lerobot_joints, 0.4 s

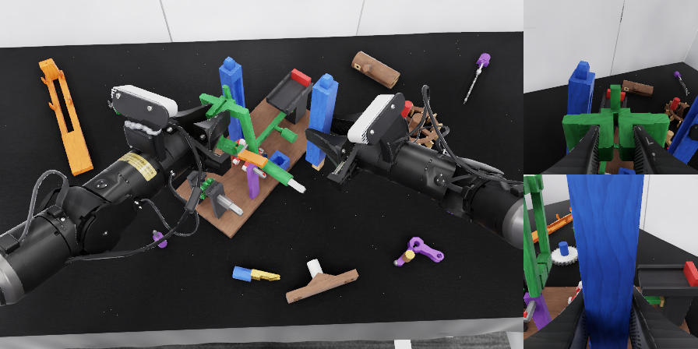R joints 13 85 -40 -61 -40 42, 352 -89 176, 61 74 -26, 77 -64 0, 24. L joints -38 76 -47 -9 -8 0, 343 59 228, 77 -56 -30, -54 -83 17, 23. Camera 2 -3 704, 47 0 -88, -4 -100 -2
{"right_j1.pos": 12.7, "right_j2.pos": 85.3, "right_j3.pos": -40.5, "right_j4.pos": -60.9, "right_j5.pos": -39.8, "right_j6.pos": 42.4, "right_grip.pos": 24, "left_j1.pos": -37.8, "left_j2.pos": 76.1, "left_j3.pos": -47.4, "left_j4.pos": -8.9, "left_j5.pos": -7.9, "left_j6.pos": -0.2, "left_grip.pos": 23}

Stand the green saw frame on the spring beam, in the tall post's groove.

{"right_j1.pos": 12.6, "right_j2.pos": 85.3, "right_j3.pos": -40.4, "right_j4.pos": -60.9, "right_j5.pos": -39.9, "right_j6.pos": 42.5, "right_grip.pos": 0, "left_j1.pos": -42.9, "left_j2.pos": 86.6, "left_j3.pos": -55.0, "left_j4.pos": -13.5, "left_j5.pos": -13.8, "left_j6.pos": 12.3, "left_grip.pos": 0}
